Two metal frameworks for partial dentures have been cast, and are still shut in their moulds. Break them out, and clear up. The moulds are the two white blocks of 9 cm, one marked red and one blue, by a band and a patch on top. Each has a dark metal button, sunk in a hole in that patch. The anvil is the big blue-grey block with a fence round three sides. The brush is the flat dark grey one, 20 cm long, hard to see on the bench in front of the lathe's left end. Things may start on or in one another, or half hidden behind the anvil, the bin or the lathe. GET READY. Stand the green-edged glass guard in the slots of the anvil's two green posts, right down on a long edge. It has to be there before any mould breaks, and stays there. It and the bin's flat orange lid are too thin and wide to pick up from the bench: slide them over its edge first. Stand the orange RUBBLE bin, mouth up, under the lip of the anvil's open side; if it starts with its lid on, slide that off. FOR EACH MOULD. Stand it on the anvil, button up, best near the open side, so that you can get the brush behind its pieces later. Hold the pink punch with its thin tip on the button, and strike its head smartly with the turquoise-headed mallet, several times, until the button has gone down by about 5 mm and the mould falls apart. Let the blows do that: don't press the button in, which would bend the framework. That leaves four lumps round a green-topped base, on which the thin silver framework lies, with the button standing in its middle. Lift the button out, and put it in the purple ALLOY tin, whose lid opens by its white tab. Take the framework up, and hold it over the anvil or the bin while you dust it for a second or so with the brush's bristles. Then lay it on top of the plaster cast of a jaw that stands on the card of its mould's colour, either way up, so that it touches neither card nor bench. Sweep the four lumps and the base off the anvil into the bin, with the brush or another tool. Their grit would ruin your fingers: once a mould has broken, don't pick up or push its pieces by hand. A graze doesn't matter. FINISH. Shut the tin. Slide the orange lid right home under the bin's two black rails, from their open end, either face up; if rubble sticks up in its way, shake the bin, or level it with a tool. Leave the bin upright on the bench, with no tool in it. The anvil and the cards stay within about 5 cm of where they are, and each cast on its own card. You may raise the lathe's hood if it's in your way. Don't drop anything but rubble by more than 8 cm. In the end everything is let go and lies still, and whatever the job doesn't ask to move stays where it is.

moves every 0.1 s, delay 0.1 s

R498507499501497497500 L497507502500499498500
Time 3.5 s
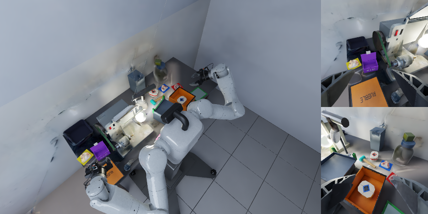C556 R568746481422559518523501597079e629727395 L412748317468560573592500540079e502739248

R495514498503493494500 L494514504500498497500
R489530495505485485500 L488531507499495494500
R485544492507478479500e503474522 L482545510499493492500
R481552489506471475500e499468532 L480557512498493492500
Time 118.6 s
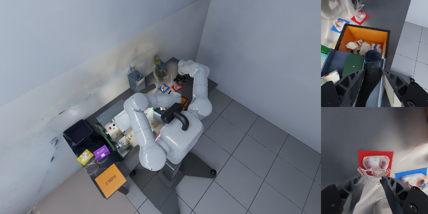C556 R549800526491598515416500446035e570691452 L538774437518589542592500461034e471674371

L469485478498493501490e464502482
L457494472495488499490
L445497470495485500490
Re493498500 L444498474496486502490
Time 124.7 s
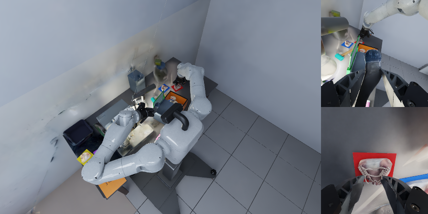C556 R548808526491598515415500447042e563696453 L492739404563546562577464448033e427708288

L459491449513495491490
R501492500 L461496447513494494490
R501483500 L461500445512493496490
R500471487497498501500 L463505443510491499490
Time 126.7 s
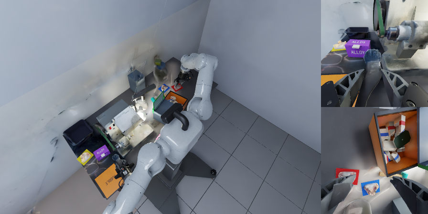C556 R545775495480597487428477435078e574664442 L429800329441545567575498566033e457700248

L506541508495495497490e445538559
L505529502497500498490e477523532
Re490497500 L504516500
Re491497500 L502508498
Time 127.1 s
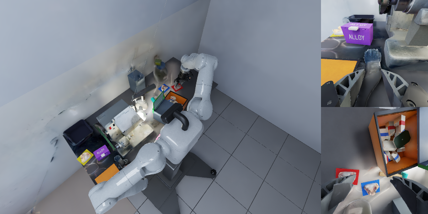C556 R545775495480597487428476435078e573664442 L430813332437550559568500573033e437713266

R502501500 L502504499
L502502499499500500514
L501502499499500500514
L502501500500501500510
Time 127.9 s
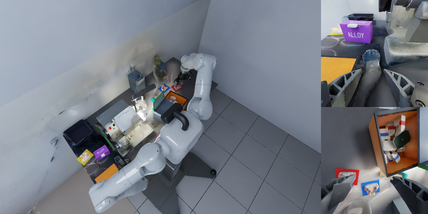C556 R545775495480597487428477435078e571663442 L431814331437551559569500573046e437714267

L500492499
L500483499
L502476490495499506500
L504474483489499513500
L510479467480499521500
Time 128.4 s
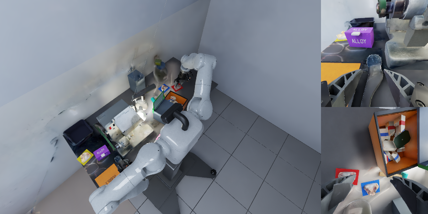C556 R545775495480597487428477435078e571663442 L431807329434549557569510572046e441711261

L515483455472500527500e505516498
Re494498499 L519491451467506523477e522506479
Re493498499 L513492461476500521477e545512462
L508494472484498516488e541511467
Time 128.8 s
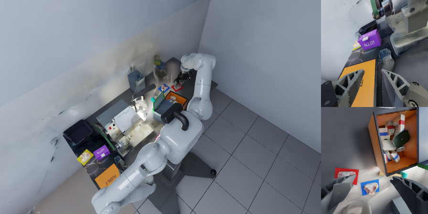C556 R545775495480597487428476435078e570663442 L435802317422544545563546563031e443714259

L511490454473498528500e573514450
L514496434459497539500e612523440
L514502410445494551500e645529438
L510511390436488558500e667536447
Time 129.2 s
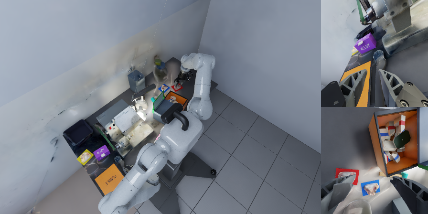C556 R545775495480597487428477435078e570663442 L441803322420537548560557556024e454722254

L506520372429482562500e680537465
L502523367431479555500e660526482
L505526376439479542500e625518501
L510519422465487518500e564506507
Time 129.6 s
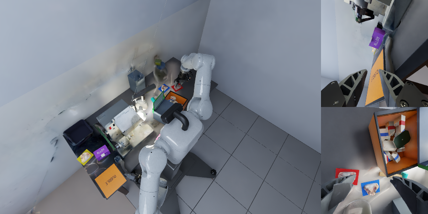C556 R545775495480597487428477435078e570663442 L443808302404505527510598519024e491737246

L502506476491495503500
L497498499
hold
hold
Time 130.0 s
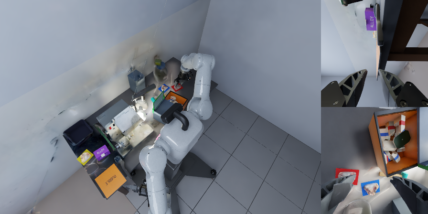C556 R545775495480597487428477435078e570663442 L444811289402500519500600500024e505738247

hold
R495499493502498499460 L494506501
R491499487504495498460 L489512502
R487502472509490499466 L480510504
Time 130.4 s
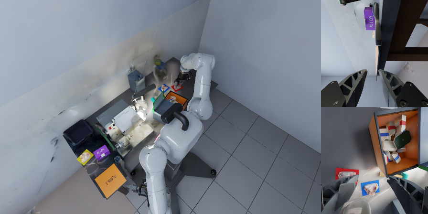C556 R545775494481597488428478434065e569662441 L443812289402501519501600500024e505739248

R486506462513487501485 L474507506e507508507
R499516461513488508495 L474502506e511506506
R514524470514490513500 L478499500
R520533479508496511500 L488498500
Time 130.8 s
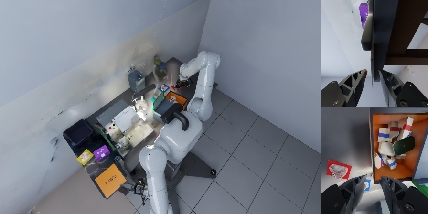C556 R542780483476597506443491418031e574654435 L434815291402501519501600500024e506742250

R515535488503498509500 L495498502
R509531495501499504500 L498499501500501501475e512501504
R506526497 L499500501500501501475e515502505
R499513499 L500500495500499500489
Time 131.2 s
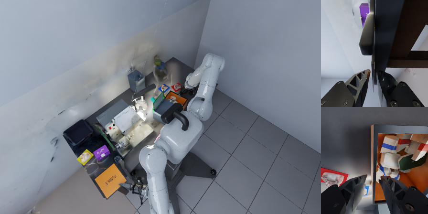C556 R547792479467594511446490416031e583661437 L432815292402500520500600500007e507742251

R499505499 L499500498
R499500500500500501469 L500491502
R499500500500500501469 L500483502
R499500500500500500484 L500468505505504501497
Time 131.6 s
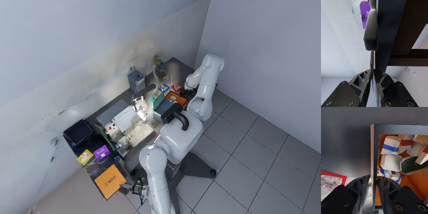C556 R547795478466594510446490416012e583663439 L432813292402500519500600500003e509740250

R499500500500500500494 L501457509510508501497e508469484
R506500504500500500494 L503447519518515502497e503465483
R512500509500501500494 L504442525523520503497
R528500522 L505440531523524505497
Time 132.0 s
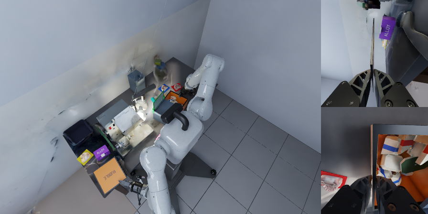C556 R547795479466594510447490416007e583663439 L433798296405496531501599516003e509731244

R541500532501503500494 L507441533522525506497e490478491
R548500538501504499494 L509443536520526506497e496484494
R548500536501504499494 L508443535518525508497
R546500535501504499494 L510444538514526509497
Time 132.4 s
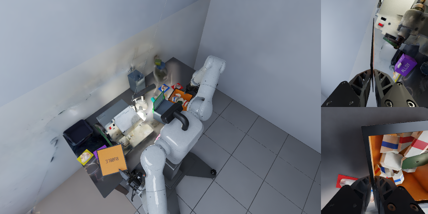C556 R563794490466593511444489418006e587668440 L437771312425472560507586550003e502721240

R545500535500503500494 L512447540512527510497e489493498
R546500535500503499495 L515449542509528511497e496497499
R546500536501503499494 L514449542506526512497
R544501535501503500494 L517450545503528514497
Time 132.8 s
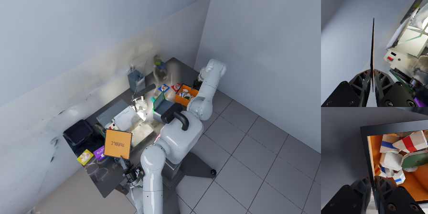C556 R581794504467594512441489420006e592677442 L442750329457453577518579559003e494718238

R545501535501504500494 L520453547500529515497e482499501
R539500530501503499494 L522458547496527516497e488503502
R534501524501503499495 L521458546495525517497
R523501516 L526464550492525518497
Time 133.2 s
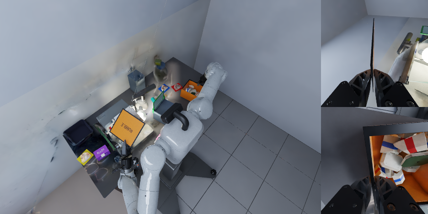C556 R597794516467594513438489422006e598691443 L450733348498450586526583549003e483717239

R518501512 L531469553490524519497
R508501505 L535477553489522519497e452496516
R504502501 L537482553488521520497e445491524
R500500500500500500521 L539489553488518521497
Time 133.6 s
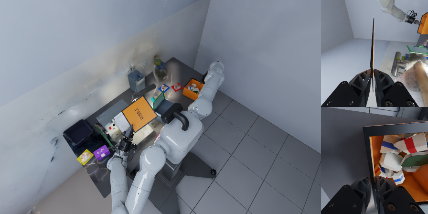C556 R602794520467593514437490423006e597700444 L462722371537467587519594528003e463713246

R500500500500500500521 L541495552488516521497
R500500500500500500515 L543501551489515519497
L543505551490515518497
R500493500 L544511550490513516497
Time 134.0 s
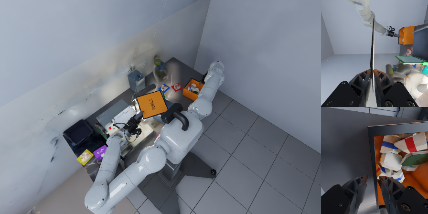C556 R602794520467593514437490423026e598699444 L479721393560494580500600508003e438699267

R500487500 L543513551491512514497
R498480500500503501500 L545516549492511511497
R497476499499506501500 L544518549493509509497
R491470496497517503500 L545521547494508505497
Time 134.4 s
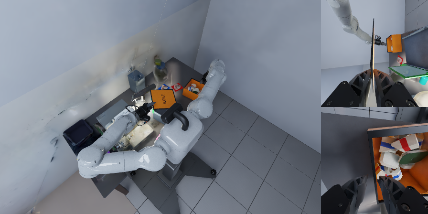C556 R603789519469594514435490425026e599693443 L497728414571515569484599495003e426683302

R487466493496527504500 L544522547495506503497
R485457481493537506500 L543524545496505501497
R486452472490544508500 L542524543497504500497
R487451463489543511500 L538524539497502499497
